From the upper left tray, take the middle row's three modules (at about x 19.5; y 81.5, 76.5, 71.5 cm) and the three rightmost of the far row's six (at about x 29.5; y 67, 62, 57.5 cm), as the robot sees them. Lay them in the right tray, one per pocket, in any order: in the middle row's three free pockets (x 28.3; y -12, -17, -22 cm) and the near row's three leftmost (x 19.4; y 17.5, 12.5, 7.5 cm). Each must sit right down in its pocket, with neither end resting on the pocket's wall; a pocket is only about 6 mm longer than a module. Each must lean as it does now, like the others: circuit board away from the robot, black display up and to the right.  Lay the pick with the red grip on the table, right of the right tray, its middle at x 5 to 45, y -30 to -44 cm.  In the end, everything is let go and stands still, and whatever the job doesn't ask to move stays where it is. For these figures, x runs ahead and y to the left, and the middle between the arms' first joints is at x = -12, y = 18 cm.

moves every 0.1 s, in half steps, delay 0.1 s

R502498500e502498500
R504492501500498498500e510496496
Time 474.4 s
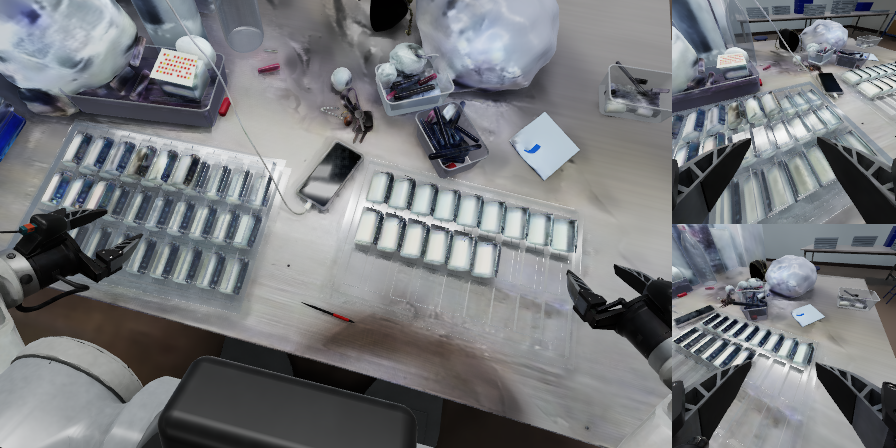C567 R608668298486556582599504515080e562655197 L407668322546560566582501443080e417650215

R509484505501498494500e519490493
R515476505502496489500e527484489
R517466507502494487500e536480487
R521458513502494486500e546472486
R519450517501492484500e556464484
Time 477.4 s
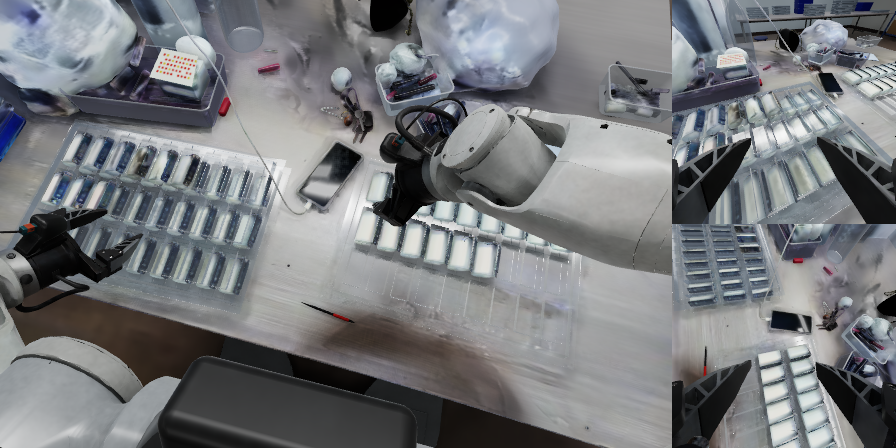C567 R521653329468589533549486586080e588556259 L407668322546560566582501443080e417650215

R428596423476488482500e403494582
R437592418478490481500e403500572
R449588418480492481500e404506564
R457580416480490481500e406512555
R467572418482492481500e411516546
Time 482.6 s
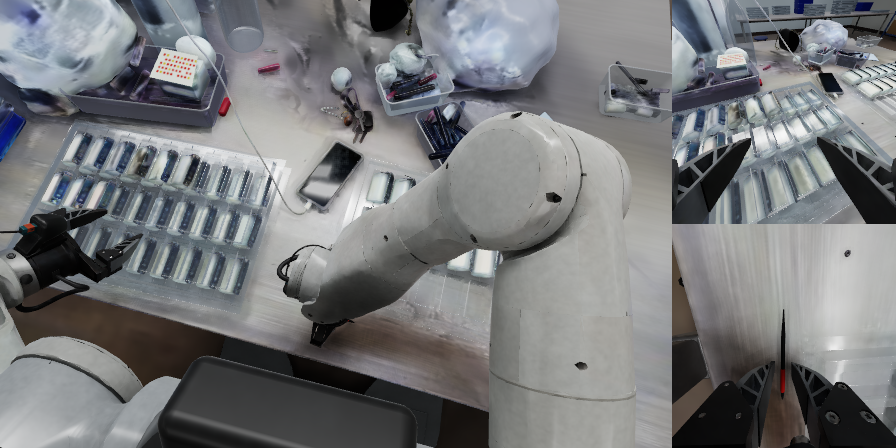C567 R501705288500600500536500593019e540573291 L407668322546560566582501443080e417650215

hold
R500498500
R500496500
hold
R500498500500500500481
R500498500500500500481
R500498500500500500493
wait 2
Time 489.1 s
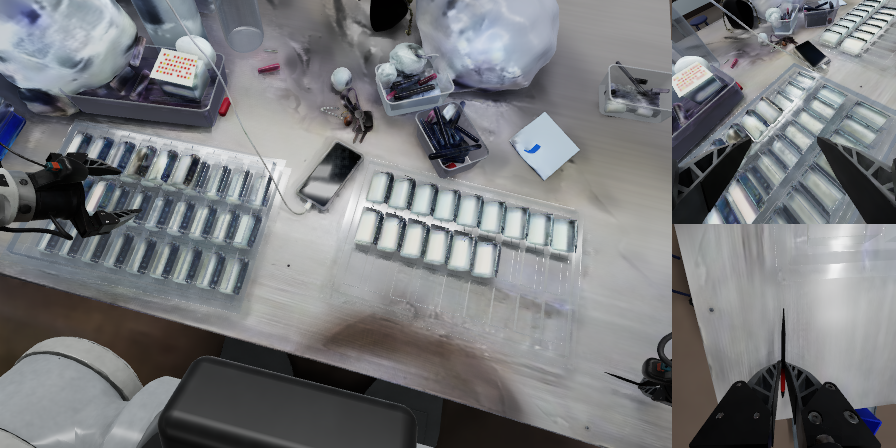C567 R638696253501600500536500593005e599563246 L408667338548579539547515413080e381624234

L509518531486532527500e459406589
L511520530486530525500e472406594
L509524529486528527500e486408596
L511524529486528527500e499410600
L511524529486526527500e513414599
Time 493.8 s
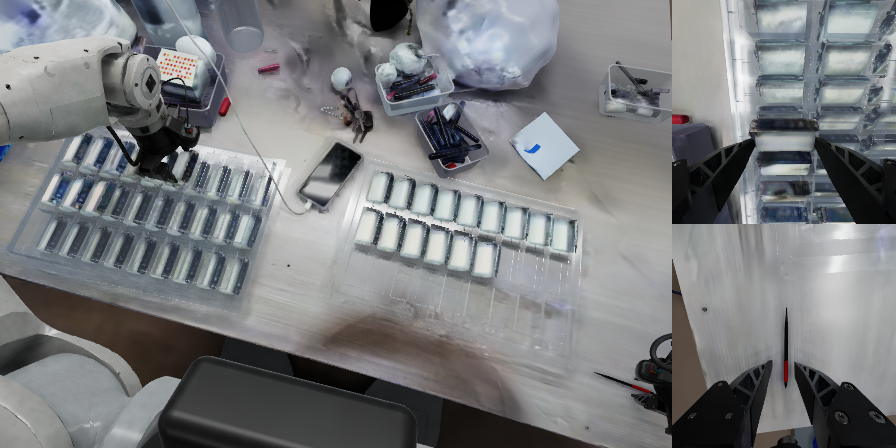C567 R638700253500600499536501593028e600565246 L421684361500600500478500402068e397576299

R501446508502498500512 L510450498
R465440520502498498517 L530442476
R430438531502500498511 L551440454
R411434536502498500515 L563440440
R415432535502498500510 L563438440
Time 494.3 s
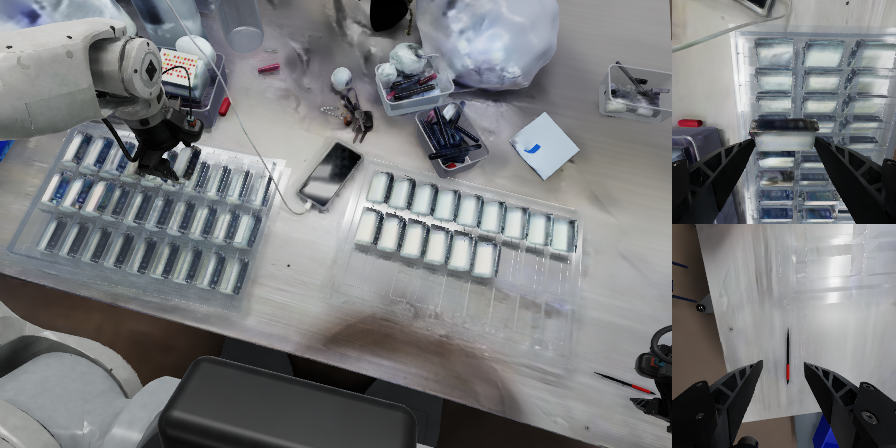C567 R628688255500600499537501593053e593553246 L428672354499600500479499402068e394570294

R415432535502498498515 L563440442
R416434533502498498511 L563440442
R414434533502498498516 L563438442
R414434531502498498511 L565438440
R451458521502496498506 L538462465
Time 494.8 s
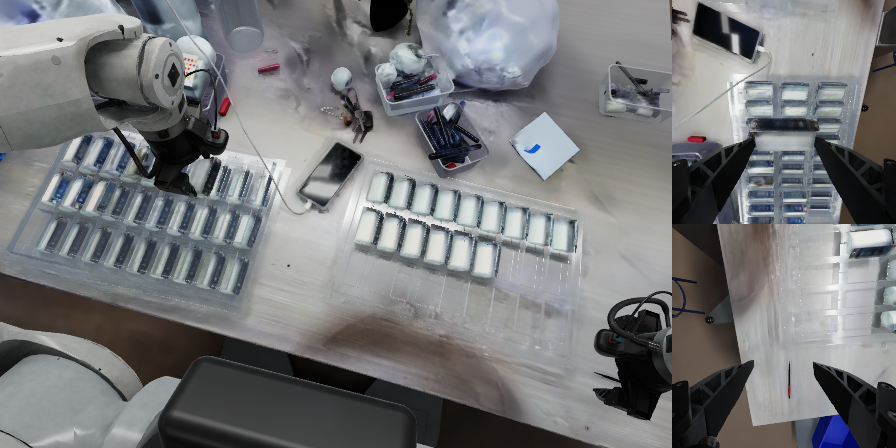C567 R605673261500600499537501593076e578537246 L443657339500600499479499402068e391564288

R490482510 L515486491
R503496504
hold
L504500501e502498502
L516502501500502500490e514490510
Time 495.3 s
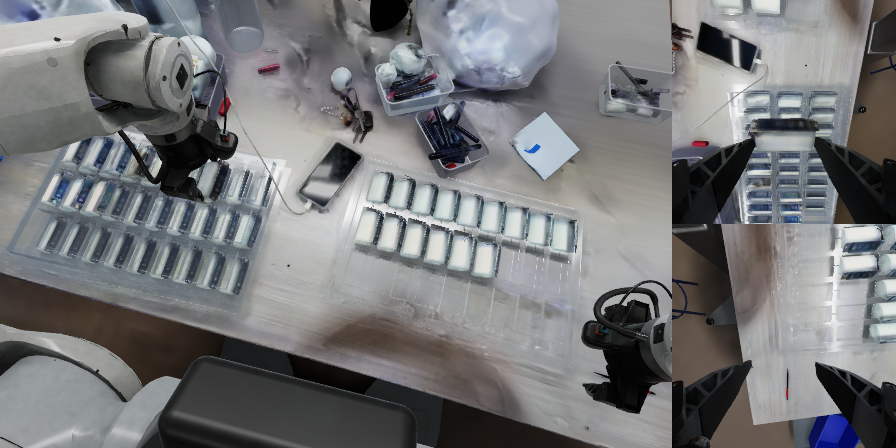C567 R602669263500600500536500593079e572533245 L446654336500600500478500402068e392562287

L535504504502504500490e530478521
L556508504502506500490e548470530
L571514502500506498490e566466539
L585520497500506498490e581466545
L596528491500506500490e593470546
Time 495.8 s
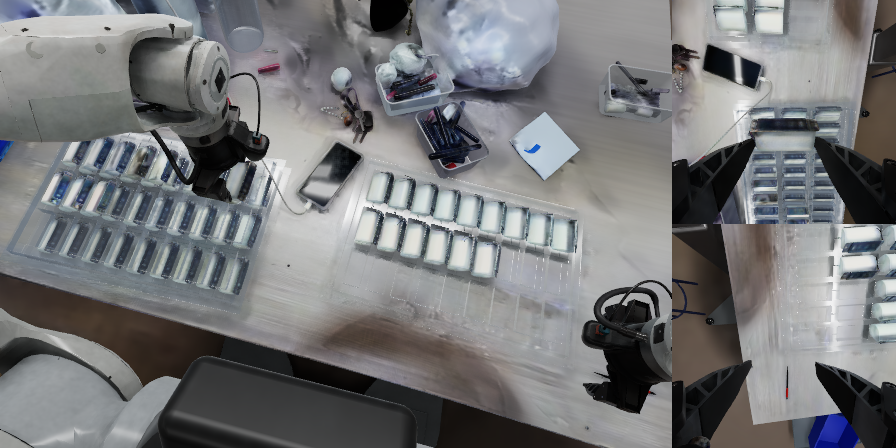C567 R602669263501600500536500593079e572533245 L460656337502600500475501403068e403556293

L606538481500506500490e608476548
L611548472500506500490e617484544
L611554462500506502490e625494539
L607560451e625504531
L601564440e624512523
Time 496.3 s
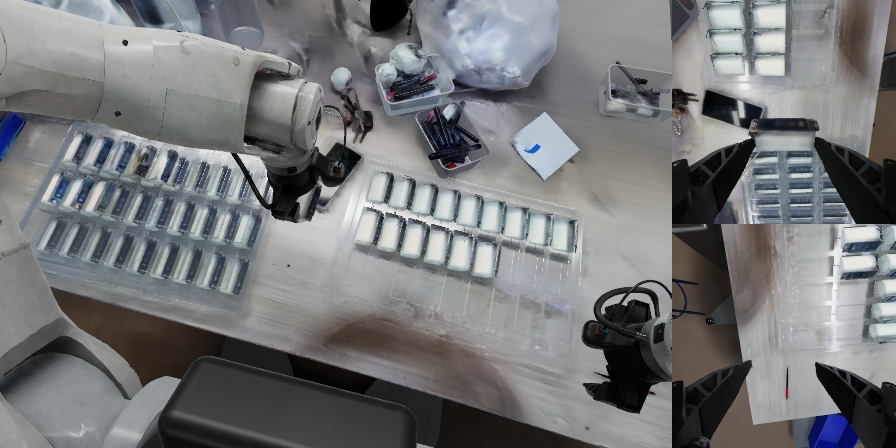C567 R602669263501600500536500593079e572533245 L488666330503600501472502404068e431552304

L590564433498504502490e618518514
L577560432e607522506
L564554436499502504490e591524500
L549546443e577524497
L535534455e556520496
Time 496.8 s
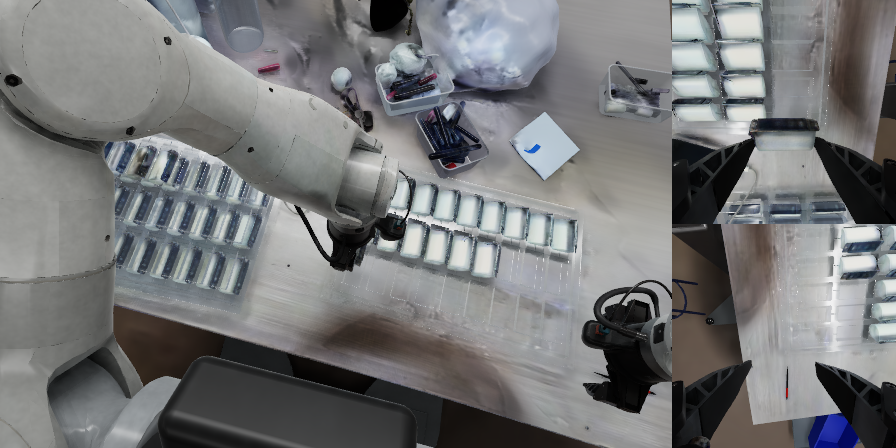C567 R602669263501600500536500593079e572533245 L508681314501600500471501404068e457556306

L519520472e532512496
L508508488e514506500
L504502499
hold
hold
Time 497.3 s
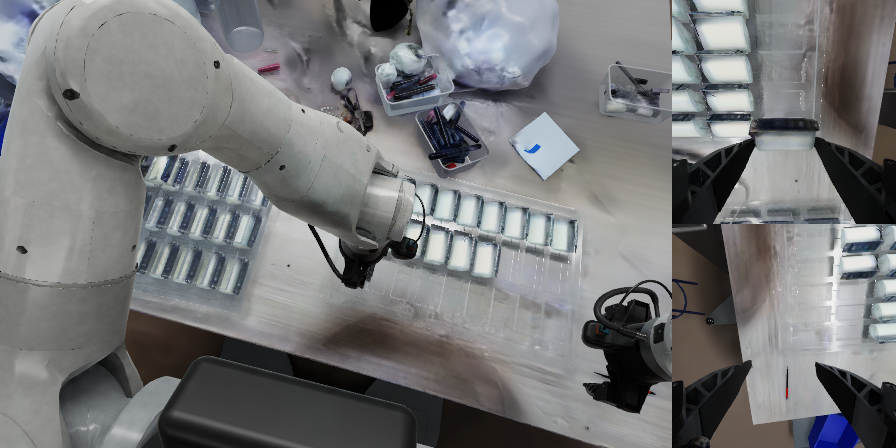C567 R602669263501600500536500593079e572533245 L511685310500600500471500404068e463558306

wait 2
L498512500
L496524501
L494528501
L494528501
L496528501
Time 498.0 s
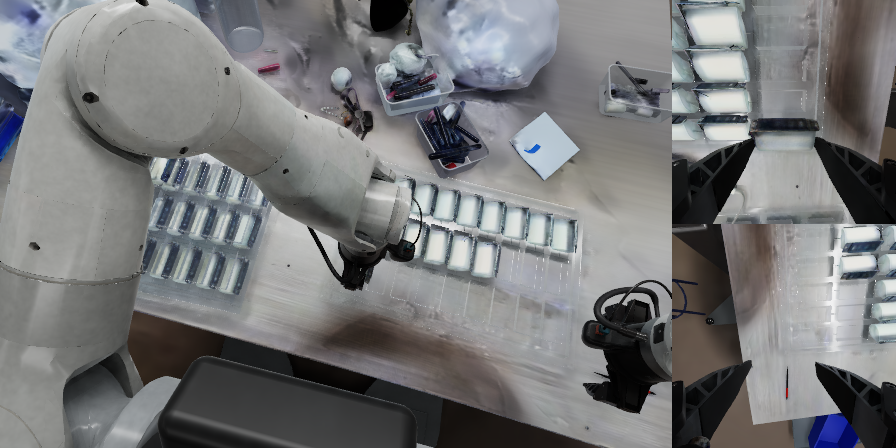C567 R602669263501600500536500593079e572533245 L511689310501600500471500404068e464561307

L496526499
L496526501
L496528503
L496518501
L496514501
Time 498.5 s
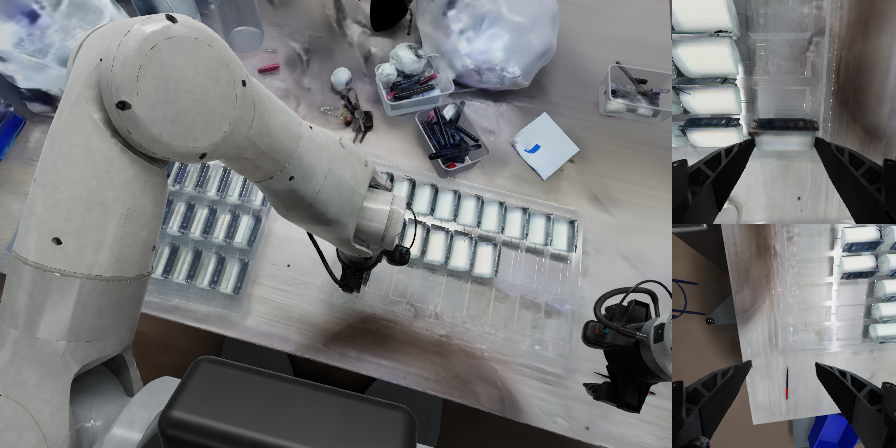C567 R602669263501600500536500593079e572533245 L510695310501600500471500404068e466565308

L496516503
L494516501
L494514501
L496508501500498502514
L496504503500498502513
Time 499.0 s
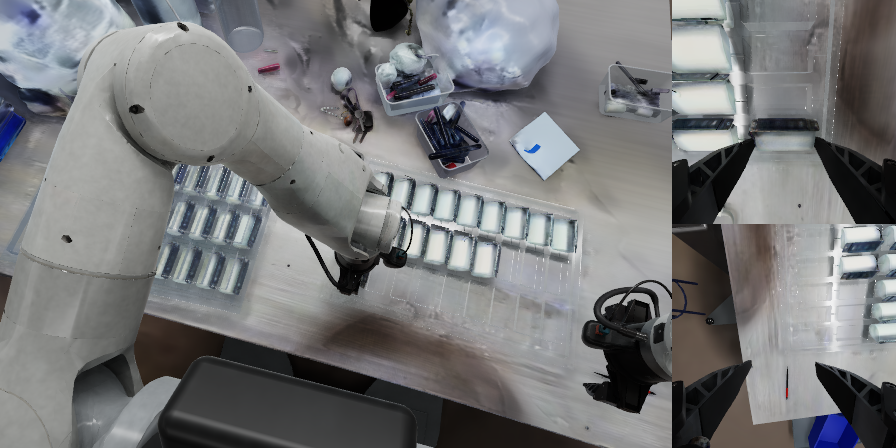C567 R602669263501600500536500593079e572533245 L509698310501600500471500404069e466568309

L498502502500500500509
hold
hold
hold
L498488500
L500476500
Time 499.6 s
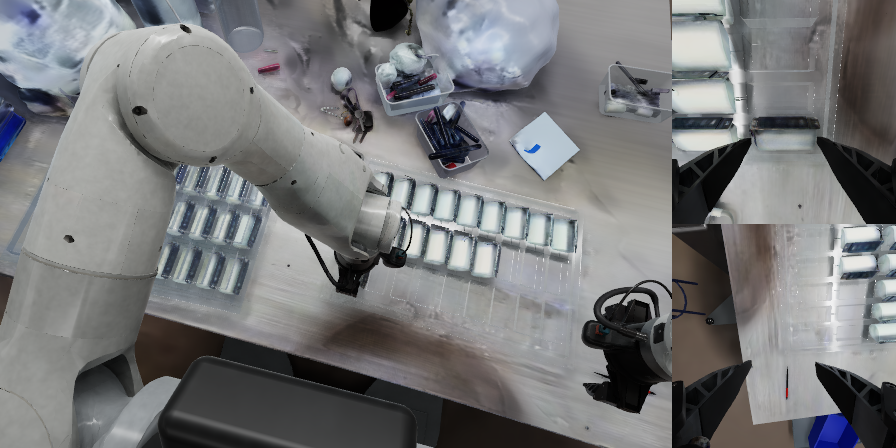C567 R602669263501600500536500593079e572533245 L509698310500600500471500404079e466567309

L502458502
L502448502
L471442507
L439444509
L421444512
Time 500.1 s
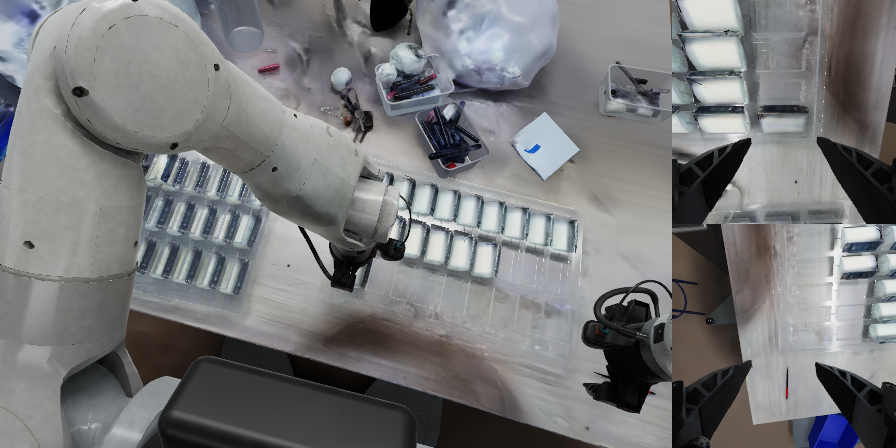C567 R602669263501600500536500593079e572533245 L505688311500600500471500404079e460559307

L421444512
L421444514
L423446514
L423444512e437446456
L423444512
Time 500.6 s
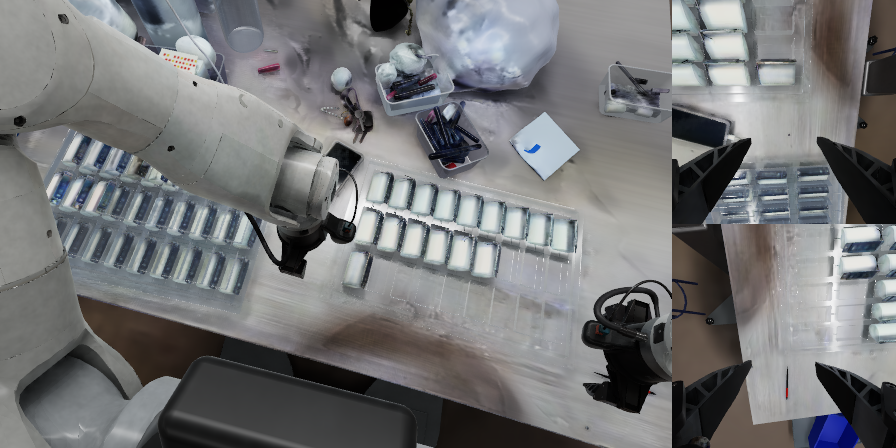C567 R602669263501600500536500593079e572533245 L485674313500600499471499404079e443545300

L421444514
L421444514
L455466510
L487488506
hold
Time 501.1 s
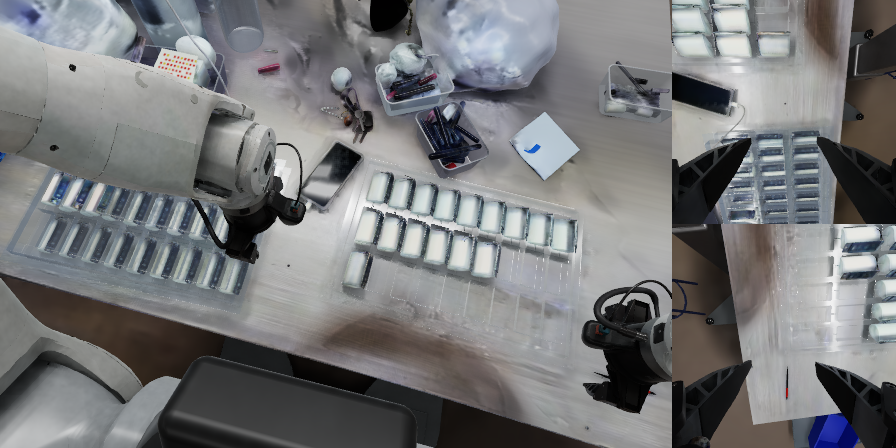C567 R602669263501600500536500593079e572533245 L469663316500600500471500404079e430536289

hold
L499500506e500500502
L498506525499496496500e499506508
L493514554498492490500e497516519
L480522581498488488500e495526527
L459530601500486490500e492532534
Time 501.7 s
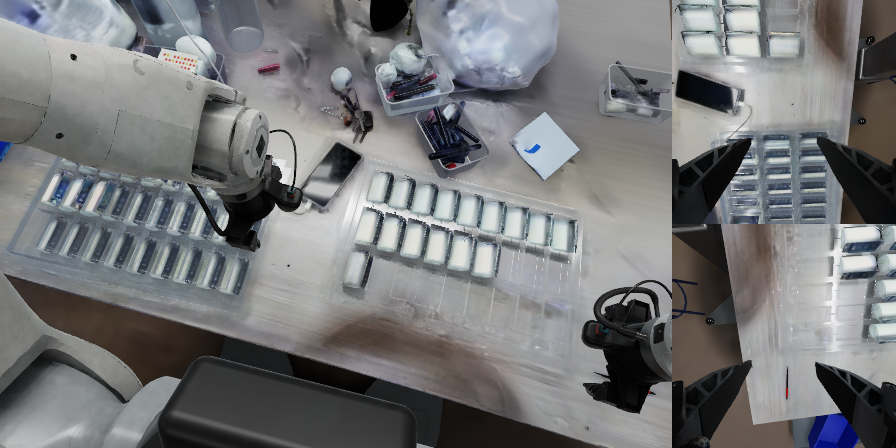C567 R602669263501600500536500593079e572533245 L469665323505600499474500403079e429538292

L434536611503488491500e490540538
L406540614501488494500e489544539
L379540611502490498500e489548539
L355540601503494504500e488550537
L342536583502498510500e487550533
